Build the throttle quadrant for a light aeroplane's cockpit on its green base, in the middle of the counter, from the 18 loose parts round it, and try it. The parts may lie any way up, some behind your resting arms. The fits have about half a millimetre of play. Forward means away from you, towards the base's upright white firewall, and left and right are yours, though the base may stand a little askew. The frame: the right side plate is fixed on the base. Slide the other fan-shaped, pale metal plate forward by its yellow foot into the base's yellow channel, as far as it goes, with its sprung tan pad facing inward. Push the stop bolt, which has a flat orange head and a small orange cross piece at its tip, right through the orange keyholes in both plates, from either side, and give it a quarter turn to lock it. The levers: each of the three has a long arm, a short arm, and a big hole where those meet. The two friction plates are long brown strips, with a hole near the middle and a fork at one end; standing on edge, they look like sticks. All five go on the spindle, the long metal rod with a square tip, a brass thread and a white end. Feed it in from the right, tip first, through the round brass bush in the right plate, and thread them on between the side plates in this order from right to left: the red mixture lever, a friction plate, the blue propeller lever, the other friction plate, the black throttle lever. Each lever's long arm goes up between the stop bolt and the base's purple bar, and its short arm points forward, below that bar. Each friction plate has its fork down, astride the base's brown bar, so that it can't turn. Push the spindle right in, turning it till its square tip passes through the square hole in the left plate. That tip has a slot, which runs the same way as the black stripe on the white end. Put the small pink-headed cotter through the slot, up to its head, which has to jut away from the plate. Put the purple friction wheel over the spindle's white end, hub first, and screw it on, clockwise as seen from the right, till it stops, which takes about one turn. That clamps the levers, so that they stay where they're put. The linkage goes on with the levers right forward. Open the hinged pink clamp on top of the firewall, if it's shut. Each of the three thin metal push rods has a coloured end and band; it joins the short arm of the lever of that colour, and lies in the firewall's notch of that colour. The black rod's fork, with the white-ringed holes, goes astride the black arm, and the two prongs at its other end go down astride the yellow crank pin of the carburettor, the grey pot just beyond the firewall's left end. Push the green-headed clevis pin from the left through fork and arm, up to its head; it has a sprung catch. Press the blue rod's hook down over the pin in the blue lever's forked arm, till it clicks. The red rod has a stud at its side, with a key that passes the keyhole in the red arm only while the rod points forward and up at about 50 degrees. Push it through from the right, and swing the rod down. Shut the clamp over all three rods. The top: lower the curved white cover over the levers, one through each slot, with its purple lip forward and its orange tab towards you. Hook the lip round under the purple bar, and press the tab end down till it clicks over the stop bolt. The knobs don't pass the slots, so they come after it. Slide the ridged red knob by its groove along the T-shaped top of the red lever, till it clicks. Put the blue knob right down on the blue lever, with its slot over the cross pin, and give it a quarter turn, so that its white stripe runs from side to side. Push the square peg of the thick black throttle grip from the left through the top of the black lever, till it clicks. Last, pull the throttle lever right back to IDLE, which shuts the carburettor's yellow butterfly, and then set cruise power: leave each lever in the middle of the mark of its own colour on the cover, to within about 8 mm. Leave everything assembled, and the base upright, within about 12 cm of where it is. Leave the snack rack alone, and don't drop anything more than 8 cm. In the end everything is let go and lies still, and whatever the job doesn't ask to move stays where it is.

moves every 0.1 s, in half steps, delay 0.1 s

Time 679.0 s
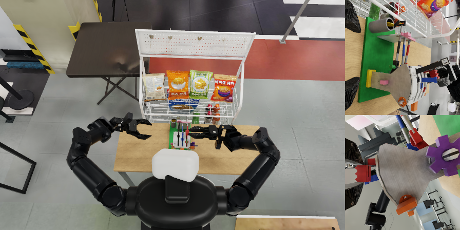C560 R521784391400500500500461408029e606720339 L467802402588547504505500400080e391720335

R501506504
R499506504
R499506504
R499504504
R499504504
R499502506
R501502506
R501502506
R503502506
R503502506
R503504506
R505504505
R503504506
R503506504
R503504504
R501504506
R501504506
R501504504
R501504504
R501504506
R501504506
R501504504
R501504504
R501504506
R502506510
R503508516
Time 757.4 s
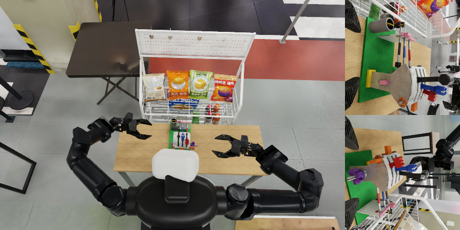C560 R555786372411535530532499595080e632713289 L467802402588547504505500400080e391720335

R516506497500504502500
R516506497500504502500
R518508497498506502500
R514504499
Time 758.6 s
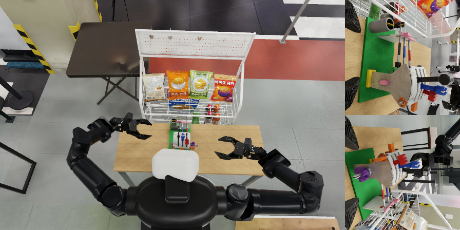C560 R559788371412533534536499593080e632713288 L467802402588547504505500400080e391720335

hold
hold
hold
hold
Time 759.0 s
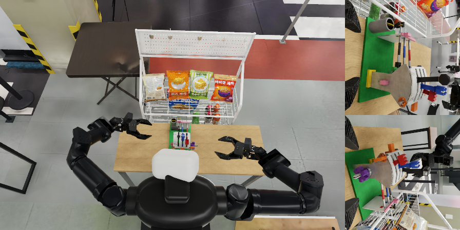C560 R559788371412533534536500593080e632713288 L467802402588547504505500400080e391720335

hold
hold
hold
hold
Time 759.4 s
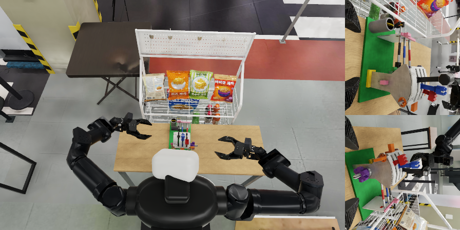C560 R559788371412533534536500593080e632713288 L467802402588547504505500400080e391720335

done
